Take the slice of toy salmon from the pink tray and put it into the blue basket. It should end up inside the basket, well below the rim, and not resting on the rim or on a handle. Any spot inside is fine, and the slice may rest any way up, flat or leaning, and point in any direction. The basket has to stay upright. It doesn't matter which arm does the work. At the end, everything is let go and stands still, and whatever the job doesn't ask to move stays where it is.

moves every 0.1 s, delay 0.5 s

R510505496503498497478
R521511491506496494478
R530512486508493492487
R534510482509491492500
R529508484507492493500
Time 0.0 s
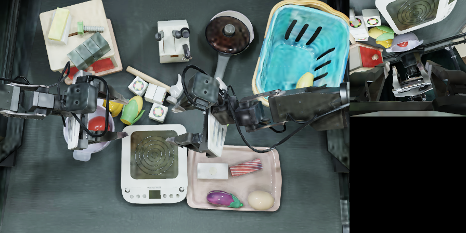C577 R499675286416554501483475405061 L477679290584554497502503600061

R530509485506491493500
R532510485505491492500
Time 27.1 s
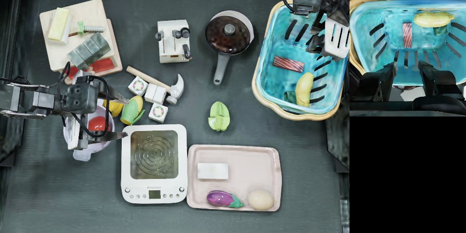C577 R576677332475597509469500405035 L477679290584554497502503600061

hold
hold
hold
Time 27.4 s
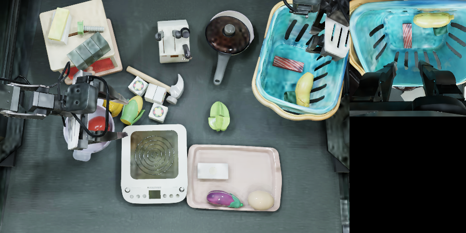C577 R576678332476597508468500405035 L477679290584554497502503600061

done
